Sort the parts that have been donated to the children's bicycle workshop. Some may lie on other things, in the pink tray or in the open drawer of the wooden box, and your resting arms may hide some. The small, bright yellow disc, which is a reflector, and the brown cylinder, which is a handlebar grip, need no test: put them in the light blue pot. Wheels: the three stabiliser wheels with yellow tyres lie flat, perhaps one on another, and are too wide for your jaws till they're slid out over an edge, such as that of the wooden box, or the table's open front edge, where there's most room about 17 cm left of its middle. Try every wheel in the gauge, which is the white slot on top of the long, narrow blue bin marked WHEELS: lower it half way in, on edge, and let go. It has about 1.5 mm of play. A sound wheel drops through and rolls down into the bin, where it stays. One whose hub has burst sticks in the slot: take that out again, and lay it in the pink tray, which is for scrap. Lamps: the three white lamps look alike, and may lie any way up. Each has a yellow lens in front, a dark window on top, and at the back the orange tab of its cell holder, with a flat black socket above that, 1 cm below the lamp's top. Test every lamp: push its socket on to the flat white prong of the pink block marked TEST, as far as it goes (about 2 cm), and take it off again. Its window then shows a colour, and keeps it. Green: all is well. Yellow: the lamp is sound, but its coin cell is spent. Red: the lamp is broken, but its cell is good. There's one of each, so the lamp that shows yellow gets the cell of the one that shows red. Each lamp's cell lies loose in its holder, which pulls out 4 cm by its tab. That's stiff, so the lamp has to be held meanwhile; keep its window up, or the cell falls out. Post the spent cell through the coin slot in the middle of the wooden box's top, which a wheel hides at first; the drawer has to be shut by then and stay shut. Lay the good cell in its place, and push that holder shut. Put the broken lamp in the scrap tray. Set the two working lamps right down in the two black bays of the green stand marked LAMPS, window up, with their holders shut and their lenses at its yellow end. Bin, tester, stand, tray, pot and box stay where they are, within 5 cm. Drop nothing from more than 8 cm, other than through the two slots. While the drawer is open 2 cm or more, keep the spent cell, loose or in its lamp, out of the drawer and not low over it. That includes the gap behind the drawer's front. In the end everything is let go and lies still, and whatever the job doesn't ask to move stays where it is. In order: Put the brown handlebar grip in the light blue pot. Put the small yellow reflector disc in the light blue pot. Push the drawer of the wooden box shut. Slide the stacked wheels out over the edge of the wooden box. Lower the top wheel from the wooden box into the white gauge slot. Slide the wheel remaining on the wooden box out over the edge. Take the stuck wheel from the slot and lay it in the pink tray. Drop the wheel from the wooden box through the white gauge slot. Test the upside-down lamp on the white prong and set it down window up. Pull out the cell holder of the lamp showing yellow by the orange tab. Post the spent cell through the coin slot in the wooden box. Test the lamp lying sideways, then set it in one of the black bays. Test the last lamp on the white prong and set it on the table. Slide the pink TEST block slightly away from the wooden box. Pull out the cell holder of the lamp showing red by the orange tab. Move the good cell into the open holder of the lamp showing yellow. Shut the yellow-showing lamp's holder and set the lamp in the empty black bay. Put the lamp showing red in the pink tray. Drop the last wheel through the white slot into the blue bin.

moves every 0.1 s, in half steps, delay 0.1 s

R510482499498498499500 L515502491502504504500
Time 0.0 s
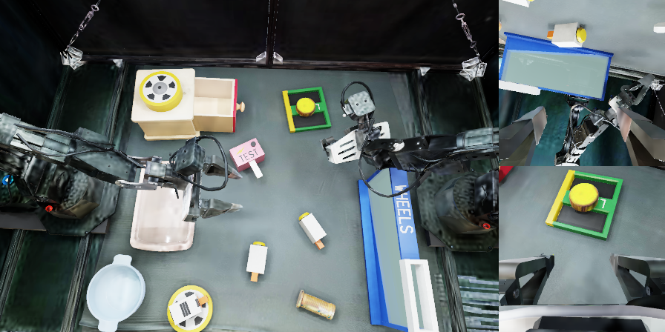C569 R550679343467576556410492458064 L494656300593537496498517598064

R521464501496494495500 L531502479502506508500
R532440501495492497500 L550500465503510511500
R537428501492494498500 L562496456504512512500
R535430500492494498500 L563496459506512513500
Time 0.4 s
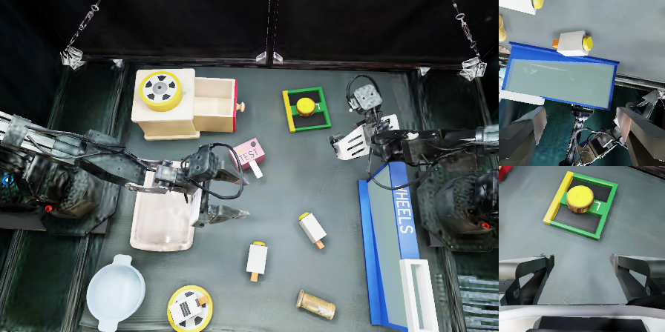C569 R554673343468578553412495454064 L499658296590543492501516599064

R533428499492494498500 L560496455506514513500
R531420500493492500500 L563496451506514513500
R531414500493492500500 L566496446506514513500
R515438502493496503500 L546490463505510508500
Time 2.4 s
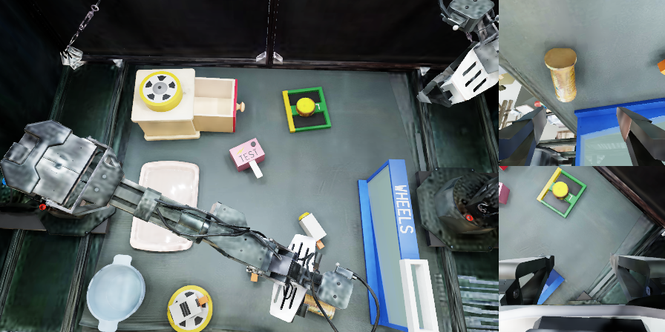C569 R584625343474591531424500435064 L531674252549585479538501593064

R499472502 L511492451509514508500
R498476503 L510482464505510503500
R495480504 L510484476501506498500
R493484503 L511486486500504496500
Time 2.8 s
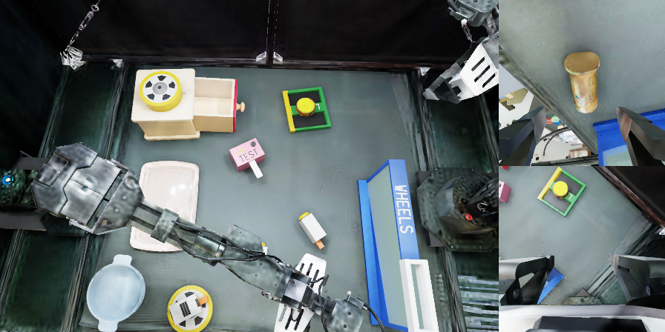C569 R585623343474592530424500435064 L532678245541589481544499590064

R493486503 L511490493
R492486505 L511484493499502495500
R492488502 L511482490497504493500
R492488502 L511476490497504493500
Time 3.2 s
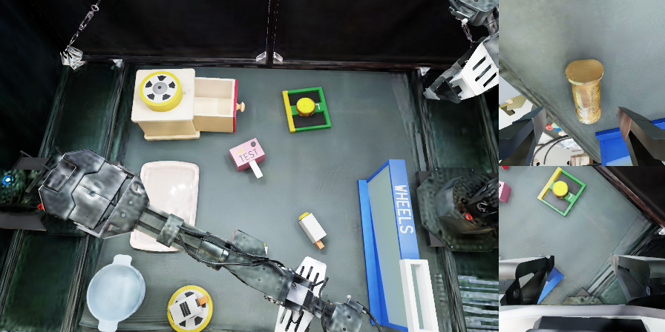C569 R585623343474592530424500435064 L532682244539590482545498589064

R492486505 L510474492497502493500
R492486505 L510476492497500493500
R492488502 L510478492497502493500
R492488502 L510480495497500493500
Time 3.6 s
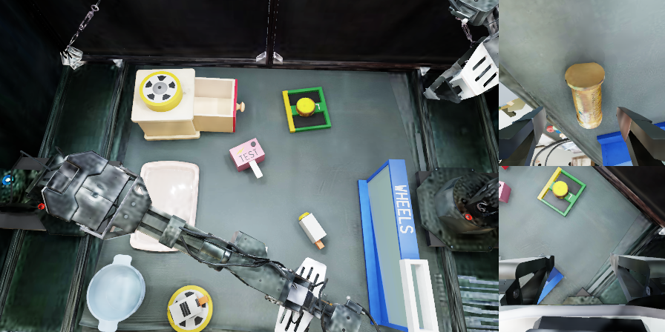C569 R585623343474592530424500435064 L532683244539590482546498589064

R491486504 L510474495495500492500
R491486504 L509472494497500493500
R492488502 L508472495497500493500
R492488502 L506470494497502493500
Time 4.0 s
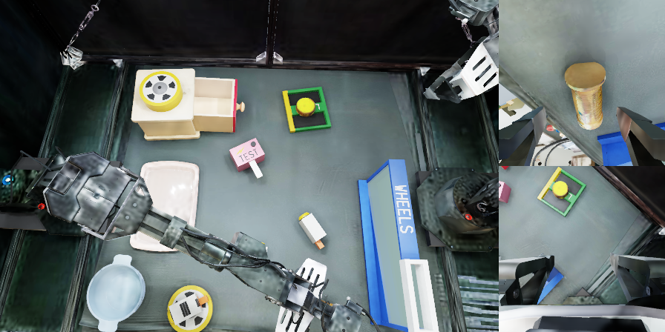C569 R585623343474592530424500435064 L532684244540590481546498589064

R491486504 L506470494496500495500
R491486504 L505470496
R492488502 L505472496
R492488502 L507470497497500493500
R491486504 L507470497497500493500
R491486504 L505470496
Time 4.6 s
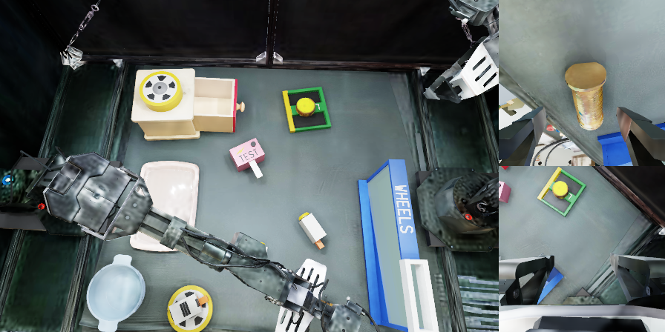C569 R585623343474592530424500435064 L532684244540590481546498589064

R492488502 L505468496
R492488502 L505468496
R491486504 L507470497
R491486504 L506470494
R492488502 L507468497
R492488502 L506468494
R491486504 L505468496
R491486504 L505468496
R492488502 L505470496
R492488502 L506468494
R491486504 L506468494
R491486504 L507468497
R492488502 L507468497
R492488502 L507468497
R491486504 L507468497
R491486504 L507468497
R492488502 L507470497
R492488502 L507470497
R491486504 L504476498
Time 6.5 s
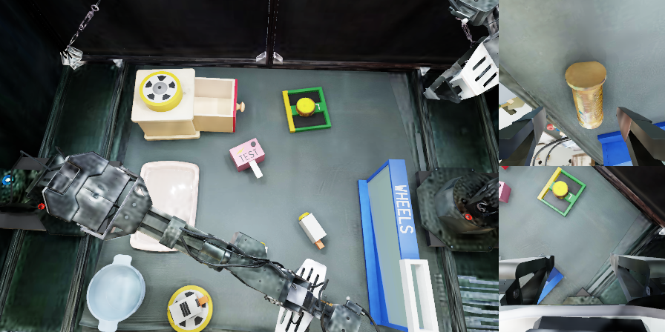C569 R585623343474592530424500435064 L533683244540589481546498589064

R492488502 L503486499
R492488502 L503492499
R491486504 L501496498
R492488502 L501496498
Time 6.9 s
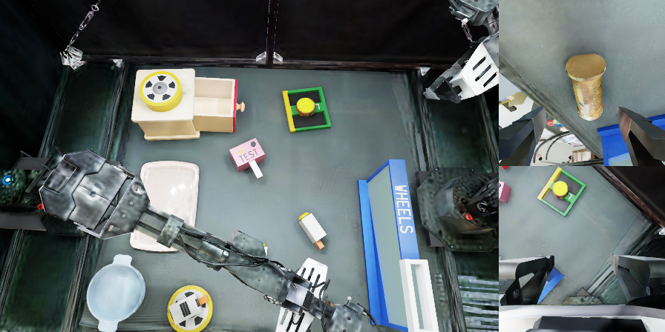C569 R585623343474592530424500435064 L533681243542589480546498589064

R492488502 L501496498
R491486504 L501496498
R492488502 L501496498
R492488502
R492488502
R492488502
R492488502
R493488503
R496492502
R497496501
hold
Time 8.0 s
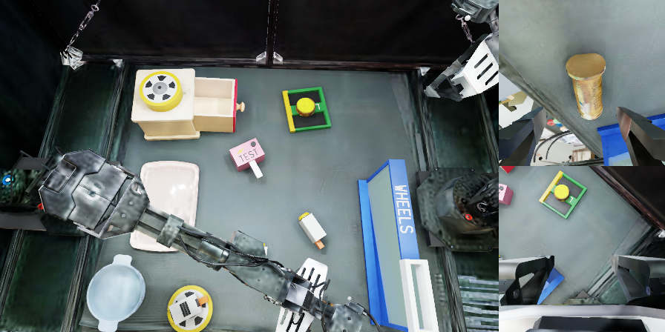C569 R584621344473591531425500434064 L533681243542589480546498589064

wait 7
L500506500
L502512504
L503514502
L503520502501500503500
L501526503
L500532504
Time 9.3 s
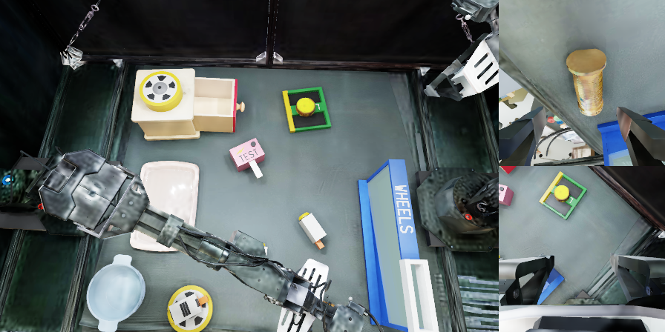C569 R584621344473591531425500434064 L534680243543588480545499589064

L500540504
L500546507
L500550507504500505500
L499554509503500507500
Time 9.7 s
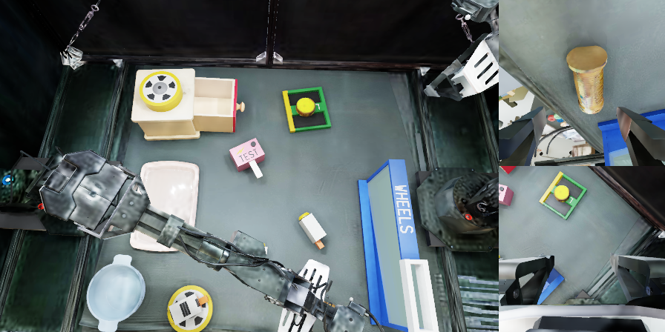C569 R584621344473591531425500434064 L534681243543588479546499589064

L499556509503500507500
L498554511505500508500
L500554512505500508500
L500552512504500505500
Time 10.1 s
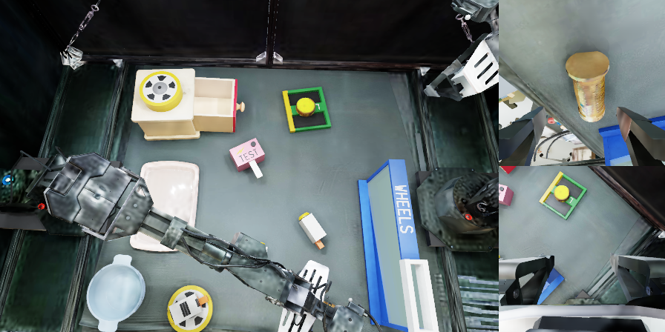C569 R584621344473591531425500434064 L535683242543588479546499589064

L500552512504500505500
L499552513503500507500
L496558514505500508500
L496554514505500508500
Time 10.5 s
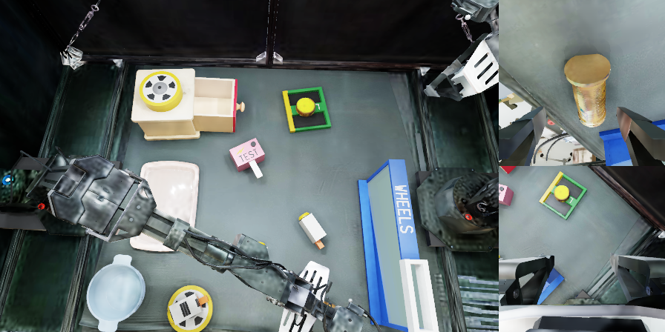C569 R584621344473591531425500434064 L535686242543588479546499589064

L498552515503498507500
L496554514503498507500
L496556514503500507500
L494560513503500507500
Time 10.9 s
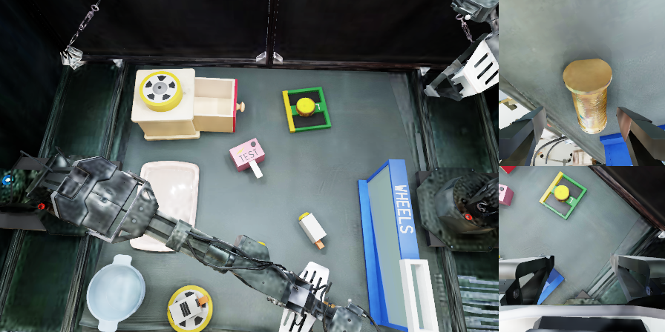C569 R584621344473591531425500434064 L535687242543588479546499589064

L493560515503498507500
L492562516505498508500
L491564515505498508500
L491564515505498508500
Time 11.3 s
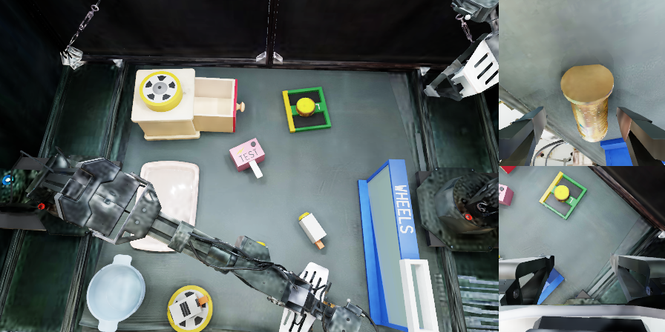C569 R584621344473591531425500434064 L536690242544587479546498589064

L491562515505500508500
L489564514504498509500
L489558514504498509500
L489552514504498509500
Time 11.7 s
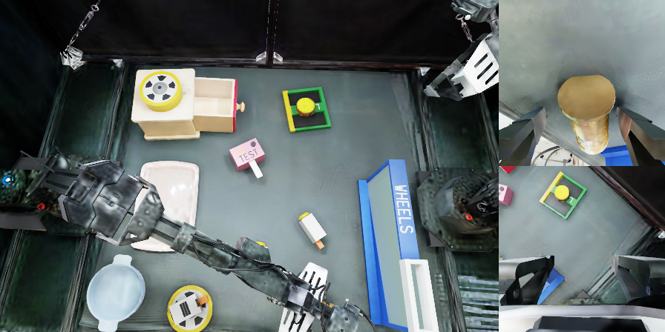C569 R584621344473591531425500434064 L536693242544588479546498589064

L489548514503500507500
L500500500500500500500
hold
L497506501
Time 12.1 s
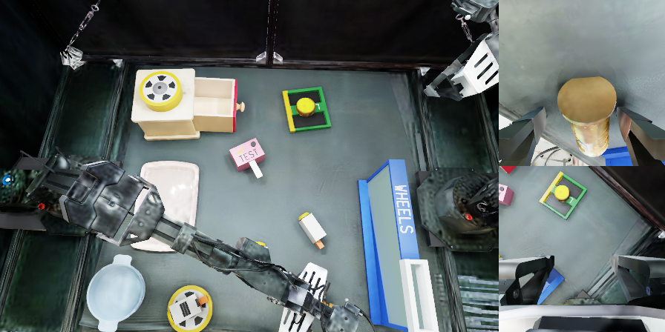C569 R584621344473591531425500434064 L536693242544587479546498589064

L499506502
L499506502
L497502505
L496498507502500504500
L494496510
L495494509502498504500
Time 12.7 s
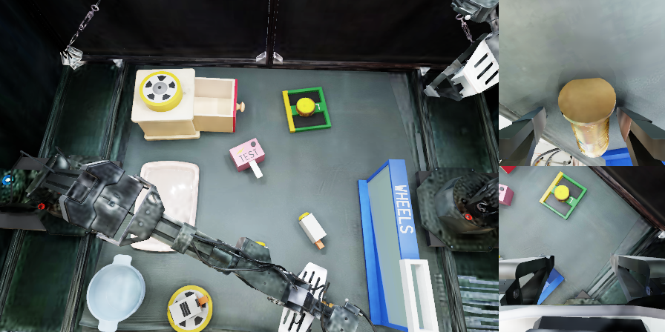C569 R584621344473591531425500434064 L535693242542588479546498589064

L496494507
L499498506
L500498504
L500500504
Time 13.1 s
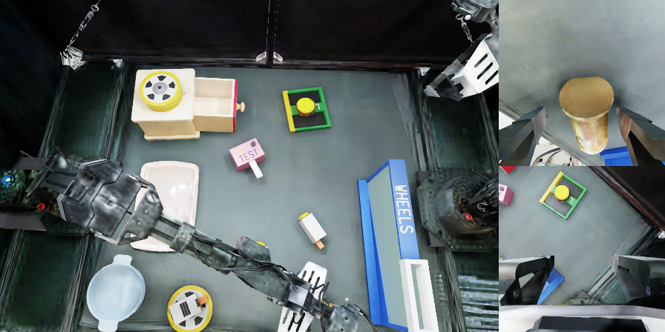C569 R584621344473591531425500434064 L535692243542589480546498589064

hold
hold
hold
hold
L501502503
L501502503
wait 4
L501500503500500500460
L501500503500500500460
L501500503500500500460
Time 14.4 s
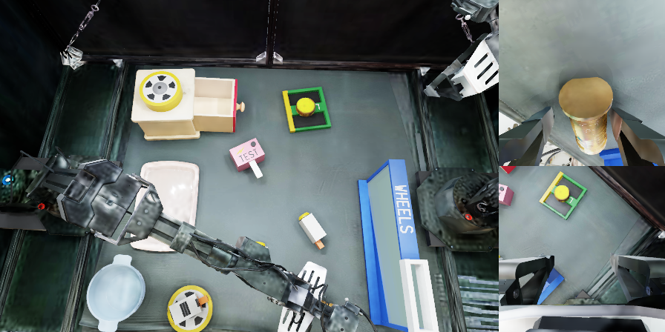C569 R584621344473591531425500434064 L535692243542589480546498589041

L500502500500500500468
L499502502500500500469
L500502500500500500469
hold
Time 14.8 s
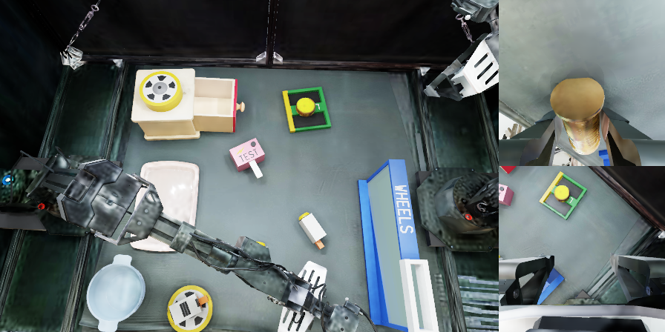C569 R584621344473591531425500434064 L535692243542589480546498589032

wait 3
L499482502
L499460502
L476436502502504501490
L454420502502506504490
L429442501506508506490
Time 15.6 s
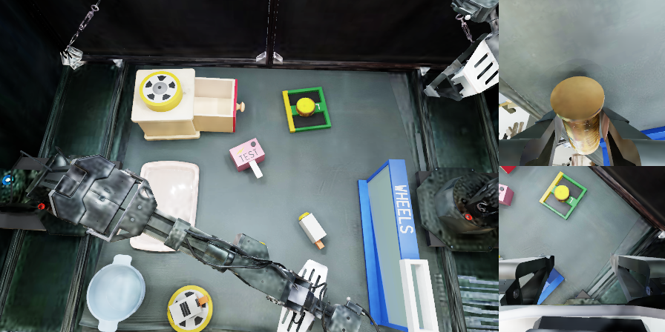C569 R584621344473591531425500434064 L533685244541589480546498589032

L415474502506510509490
L408494497508512510490
L437502496506510506490
L437502499506510506490
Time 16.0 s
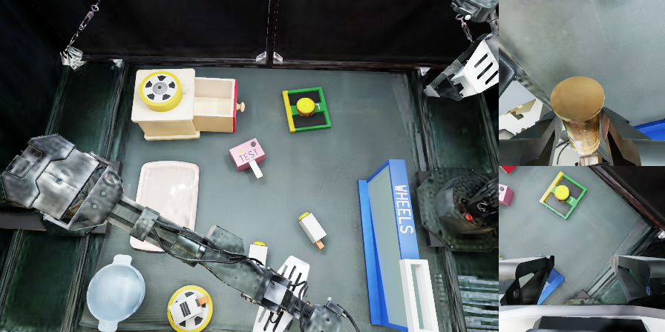C569 R584621344473591531425500434064 L521677244538591481549498587032

L426504502506510509490
L412502502508512510490
L436504498506510506490
L434508500506510509490
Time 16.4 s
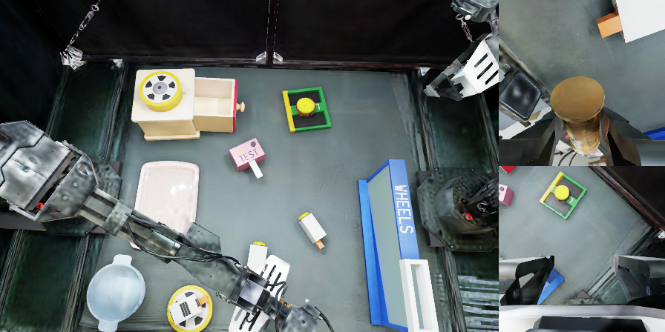C569 R584621344473591531425500434064 L510675245534592482553497585032

L422508504508512510490
L410504506508512510490
L436508501506510509490
L434510500506510509490
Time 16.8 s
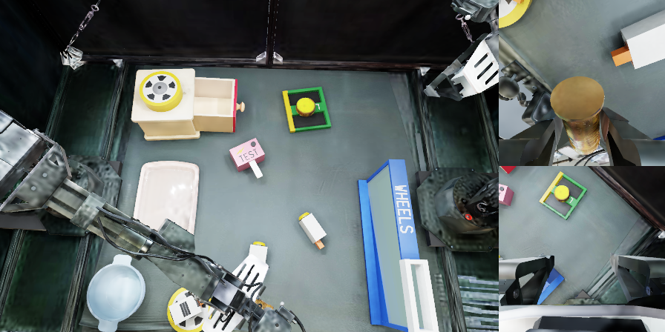C569 R584621344473591531425500434064 L499673245531593482557497582032

L422512504508510510490
L410506506510512511490
L432512503508510510490
L434512504508508510490
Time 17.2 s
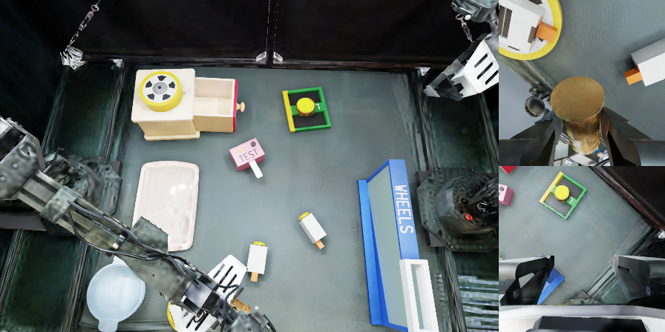C569 R584621344473591531425500434064 L488671245527595483562496578032

L423514507509508512490
L410510508509510512490
L432514503508508510490
L433516506508508510490
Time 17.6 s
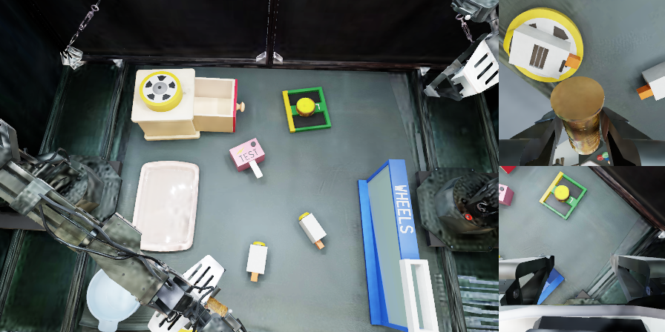C569 R584621344473591531425500434064 L476669246524596484566496575032

L422516509510508511490
L410510508509510512490
L432516503510508511490
L435516507510508511490
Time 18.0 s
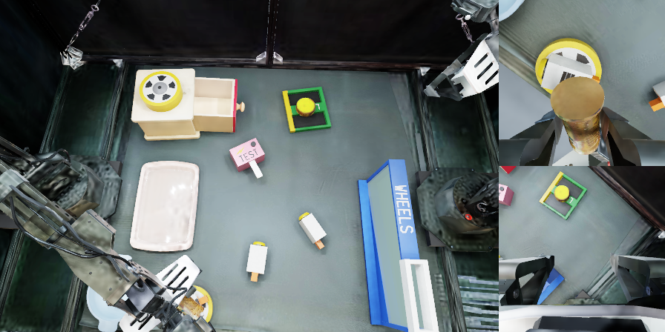C569 R584621344473591531425500434064 L465667246521597485569496572032

L424516510511508513490
L410512508511510513490
L435518507510508511490
L434516509510510511490
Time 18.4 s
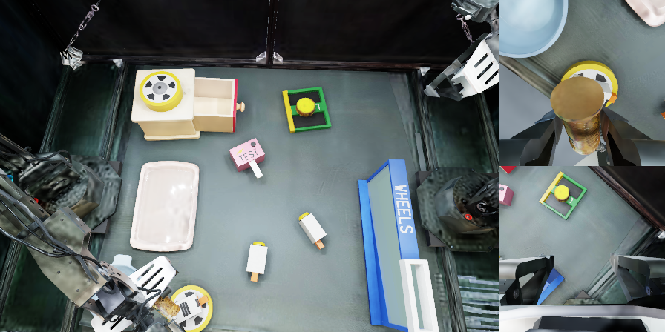C569 R584621344473591531425500434064 L454665247517598487572497569032

L424516512512508512490
L409512510513510513490
L435518507510508511490
L435520510512508512490
